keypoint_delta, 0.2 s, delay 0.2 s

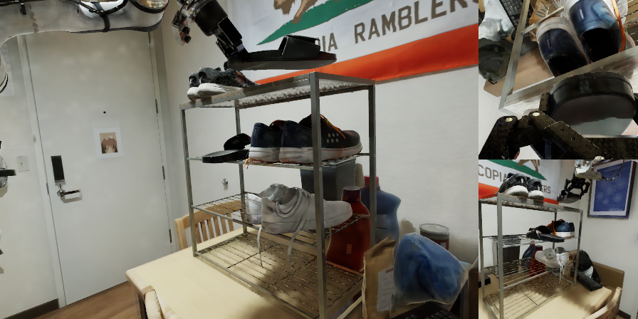R 27 -164 732, 56 82 7, -12 0 99, 81. Camera 524, -1 12 99, 100 7 0

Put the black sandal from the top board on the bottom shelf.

R499500500497499540506498462
